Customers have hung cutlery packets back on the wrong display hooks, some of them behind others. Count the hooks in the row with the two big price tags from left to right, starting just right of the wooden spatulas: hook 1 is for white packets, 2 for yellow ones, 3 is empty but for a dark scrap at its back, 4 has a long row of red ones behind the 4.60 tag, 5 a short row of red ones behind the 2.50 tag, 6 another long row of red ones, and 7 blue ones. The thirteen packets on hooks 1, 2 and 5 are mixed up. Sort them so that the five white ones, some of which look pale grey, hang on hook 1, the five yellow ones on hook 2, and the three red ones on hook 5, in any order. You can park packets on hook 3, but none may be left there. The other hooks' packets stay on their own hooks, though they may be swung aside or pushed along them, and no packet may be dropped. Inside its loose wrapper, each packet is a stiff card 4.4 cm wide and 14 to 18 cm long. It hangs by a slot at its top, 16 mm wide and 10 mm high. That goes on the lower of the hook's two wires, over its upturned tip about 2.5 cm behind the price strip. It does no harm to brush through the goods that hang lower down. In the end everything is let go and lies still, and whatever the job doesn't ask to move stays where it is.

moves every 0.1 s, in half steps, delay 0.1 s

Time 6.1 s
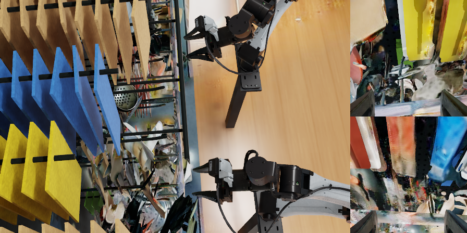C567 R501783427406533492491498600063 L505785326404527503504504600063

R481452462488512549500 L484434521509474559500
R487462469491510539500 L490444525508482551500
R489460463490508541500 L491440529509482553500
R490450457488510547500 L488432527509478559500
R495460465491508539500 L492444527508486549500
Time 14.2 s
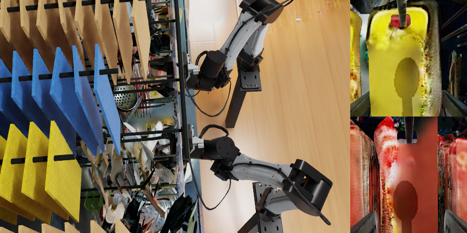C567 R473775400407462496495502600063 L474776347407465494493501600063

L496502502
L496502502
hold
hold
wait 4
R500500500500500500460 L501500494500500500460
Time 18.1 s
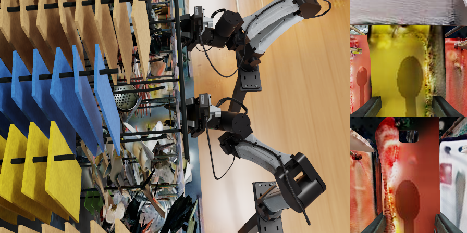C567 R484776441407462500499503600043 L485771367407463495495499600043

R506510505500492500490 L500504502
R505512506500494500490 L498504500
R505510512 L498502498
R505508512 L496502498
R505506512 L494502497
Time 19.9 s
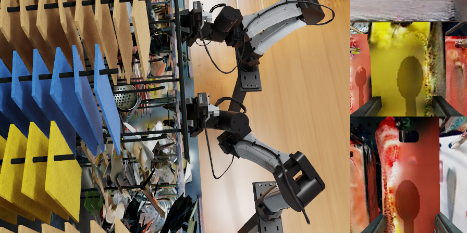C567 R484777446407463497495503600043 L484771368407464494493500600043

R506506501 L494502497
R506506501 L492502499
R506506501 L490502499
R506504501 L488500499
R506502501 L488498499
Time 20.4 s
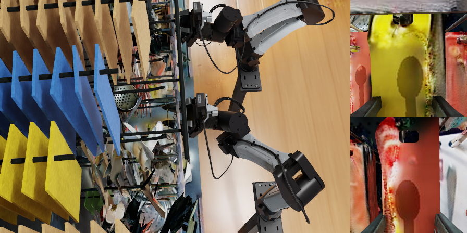C567 R484777446407463497495503600043 L483772367407465494493501600043

R504496500 L488496499
R504498500 L488496501
R504498500 L486500503
R504498500 L482506502
R504498500 L482508500
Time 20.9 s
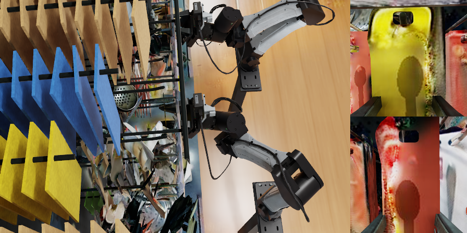C567 R484778446407464497495503600043 L481772367407464493492502600043

R504498500 L484510503
R504498500 L484512503
R504496500 L486510505
R502496500 L484510505
R502496500 L482510504
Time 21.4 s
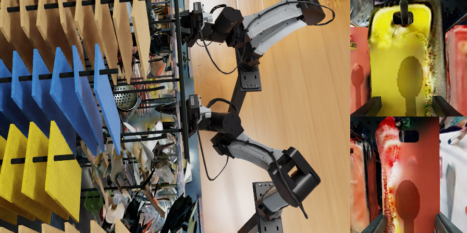C567 R485778446407464497495503600043 L479773366407464493491501600043

R502496500 L482508504
R502496500 L480506504
R502496500 L480504504
R502496500 L482504504
R500496500 L482502504
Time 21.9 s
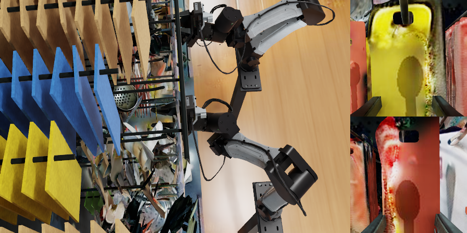C567 R485778446407464497495503600043 L475774366407464492491502600043

R500496500 L479502506502506500490
R500496500 L481502506
L481502506
L482502504
L482500504
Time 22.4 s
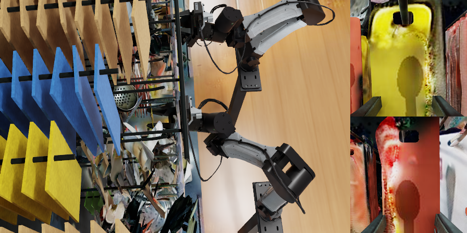C567 R485778446407463497495503600043 L473774366407465492491502600043

L480500504
L479500506
L481500506
L488500505
L494500503
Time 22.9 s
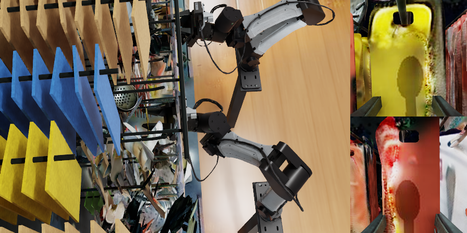C567 R485777446407463497495503600043 L469775366407465493491502600043

L496498504
L496498504
L496498504
L496498504
L496498504
L498498504
hold
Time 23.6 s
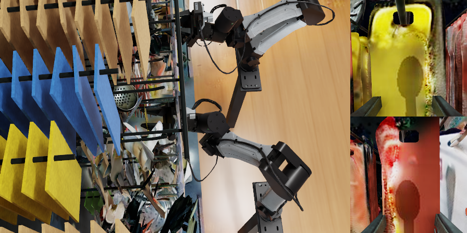C567 R485777446407463497495503600043 L469775366407465494492502600043

hold
hold
hold
L500498500500500500520
L500498500500500500520
L500498500500500500518
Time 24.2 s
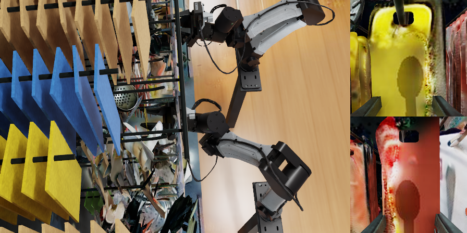C567 R485777446407463497495503600043 L468775366407465494493501600052

hold
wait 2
L516500499
L530500501
L556500499
L579500493
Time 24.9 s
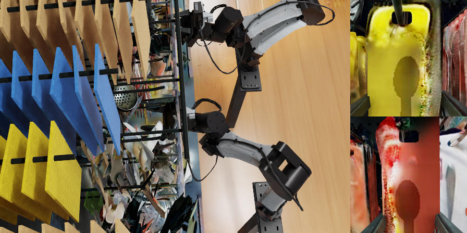C567 R485778446407463497495503600043 L469775367406465495494502600061

L574498458
L553496422504494504500
L531500418502492504500
L517506417
L513514425
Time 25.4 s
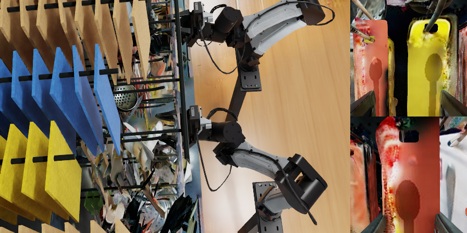C567 R485777446407463497495503600043 L479775358407464493492501600062

L510518433
L484512452
L462510477500508498500
L460516493498508496500
L460510503500508498500
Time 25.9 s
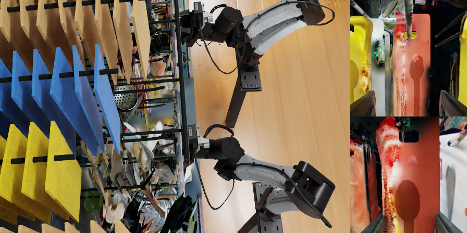C567 R485777446407463497495503600043 L476776345407464491490501600062

L465500507500506500500
L474496504
L478494500
L482496500
L478496498
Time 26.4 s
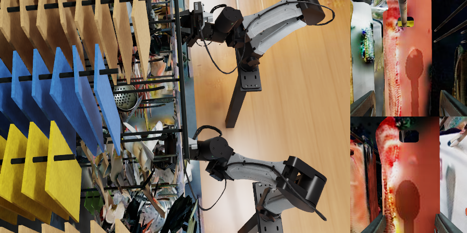C567 R485777446407463497495503600043 L470777346406465494493502600062

L484498499
L488498499
L488496499
L484496499
L484496497
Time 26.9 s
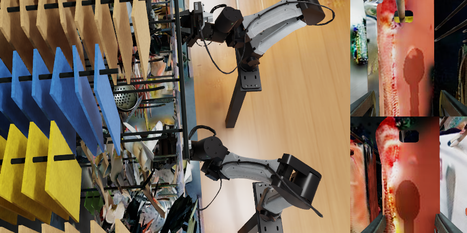C567 R485777446407463497495503600043 L466778346406466494493502600062

L490496497
L496498498
hold
hold
L500496498
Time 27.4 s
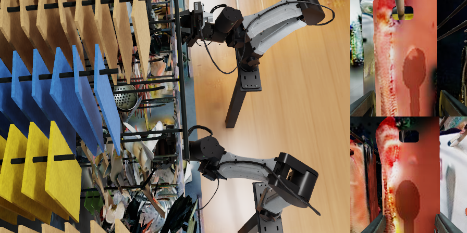C567 R485777446407463497495503600043 L464778346406466494493502600062

L500498498
L500496498
L502496496
L502496496
L502496496
L502496498
L502496498
L502496498
L502496498
L502496498
L502496498
L502496498
L502496498
L502496498
L502496498
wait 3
L502498498502500502460
L500498498502500502460
L500500498500500500460
L500502500500500500460
L500502500500500500460
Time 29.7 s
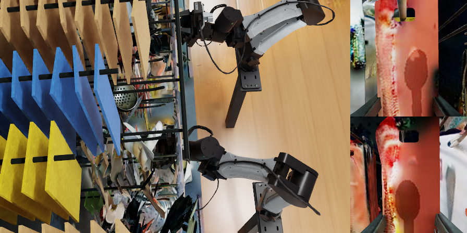C567 R485777446407463497495503600043 L464777346407465494493501600043

L500504500500500500460
hold
hold
L514504501
L530504501
L550502502
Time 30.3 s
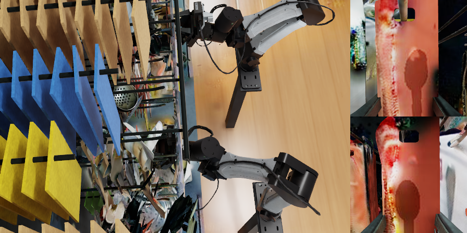C567 R485777446407463497495503600043 L464777346407464494493501600043

L566498502
L572498504
L568504502
L558502499496496496490
L550498498494496495490
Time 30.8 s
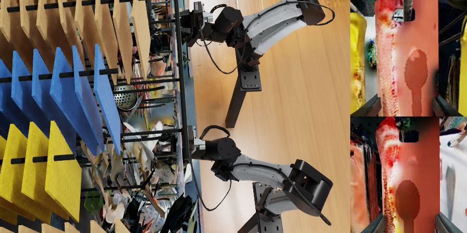C567 R485777446407463497495503600043 L476775346407463495495498600043

L544494498494496495490
L542494498494496495490
L538498499496496496490
L534502499496496498490
L528508502496496498490
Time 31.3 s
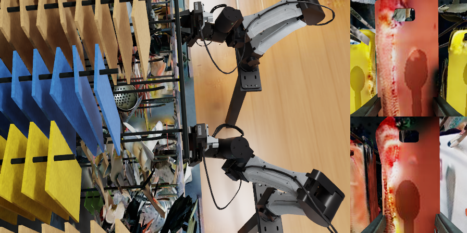C567 R485777446407463497495503600043 L484772347407463494494498600043

L522520504494496495490
L510532521492496495490
L503538532494498495490
L495538554494498497490
L492534566494496497490
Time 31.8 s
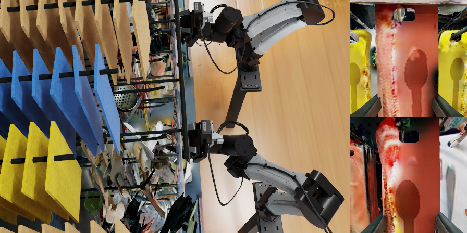C567 R485777446407463497495503600043 L486775351407464495495499600043

L496512566496496500490
L501484554500494504490
L507468539503494506490
L506476519502494504490
L505478516498494500490
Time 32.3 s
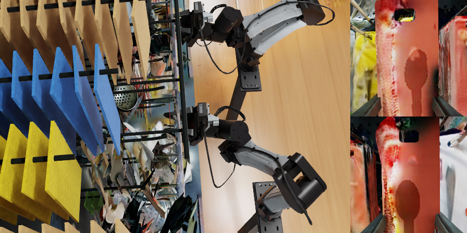C567 R485777446407463497495503600043 L485777364407464496495500600043

L502470520496494498490
L496472522
L490488517492498495490
L485510509489498493490
L483518507489498491490
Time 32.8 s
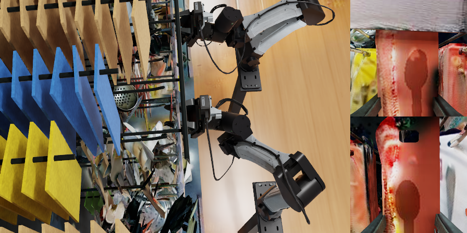C567 R485777446407463497495503600043 L485770366408461493494496600043

L485516507491498493490
L487512507490500495490
L491510507492500495490
L493508507492500495490
L495506510492502495490
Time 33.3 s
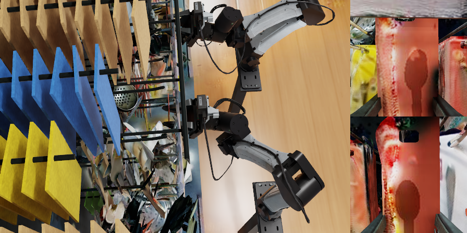C567 R485777446407463497495503600043 L484771366407463493493498600043

L495506508492502495490
L495506508494502497490
L497504508494502497490
L497504506
L497504506
L497504506
L497504508
L497504506
L497502506
L497502506
L497502506
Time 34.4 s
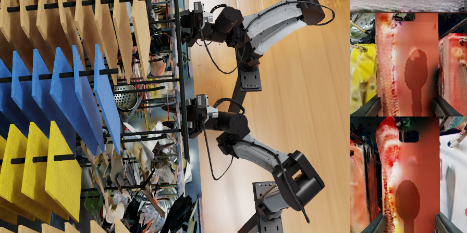C567 R485777446407463497495503600043 L483772367407464493493499600043

L497502506
L497502506
L497502506
L497502506
L498502504
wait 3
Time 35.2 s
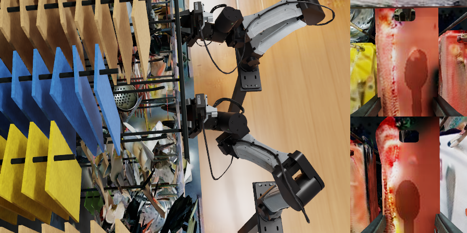C567 R485777446407463497495503600043 L483773367407464494494501600043

hold
L498498500
L496496498
L494496497
L492498497
L490500497
L490502499
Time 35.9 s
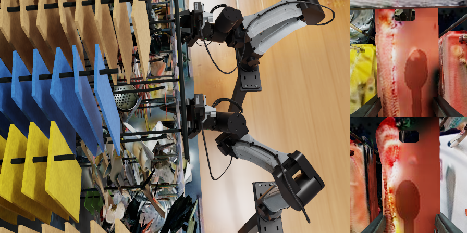C567 R485777446407463497495503600043 L482772367407464494493502600043

L488506501
L486512503
L488512503
L488512503
L488510503
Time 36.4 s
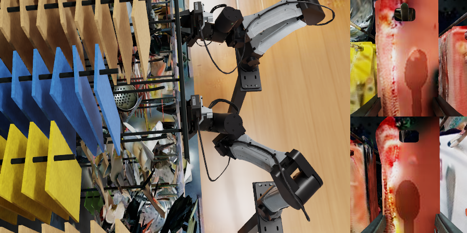C567 R485777446407463497495503600043 L480773366407464494493502600043

L488510503
L486510501
L484510501
L484508501
L484506501
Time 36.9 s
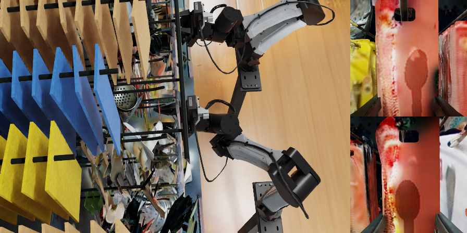C567 R485777446407463497495503600043 L477774366407464494493502600043

L484504503
L486502503
L490504503
L494506503
L496506502
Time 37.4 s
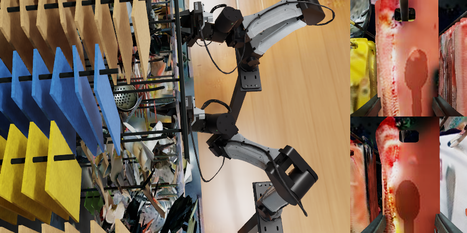C567 R485777446407463497495503600043 L475774366407464494493502600043

L498506502
L498506502
L498506502
L498504502
L498506502
L498504502
L498504502
L498504502
L498504502
L498504502
L498504502
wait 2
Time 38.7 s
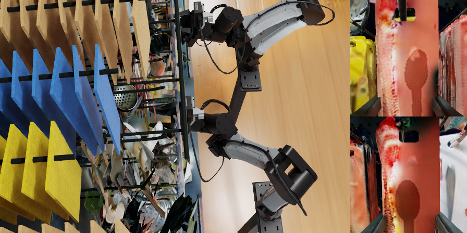C567 R485777446407463497495503600043 L474774366407465495494502600043

hold
hold
L502500498500498500520
L502500498502498500520
L502500498500498500518
hold
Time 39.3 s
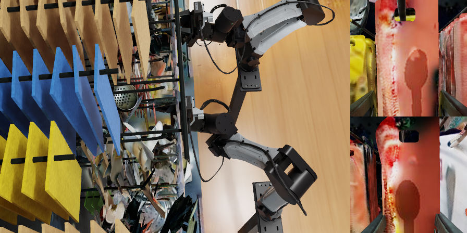C567 R485777446407463497495503600043 L474775367407465495494502600061

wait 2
L518498500
L532498501
L555500493
L578500485
L565498447
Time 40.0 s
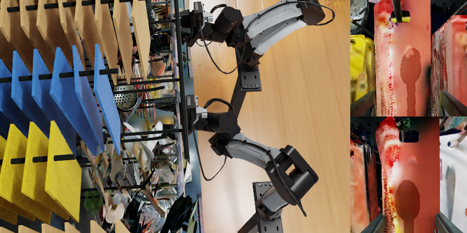C567 R485777446407463497495503600043 L478775368406465495494501600061

L543494417
L522500412
L511510415
L506520426494506495500
L504524428495508494500
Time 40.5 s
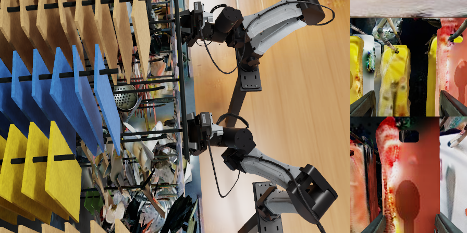C567 R485777446407463497495503600043 L486772354408462490490498599061

L504524428495510494500
L504526434495512494500
L501530440495512492500
L478532458495514492500
L458532472495514492500
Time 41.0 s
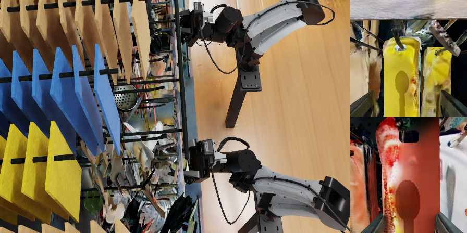C567 R485777446407463497495503600043 L487771332409461488487498599061

L459532492495514490500
L459522507499514494500
L463504513500512498500
L471488508502508504500
L476486502501504506500
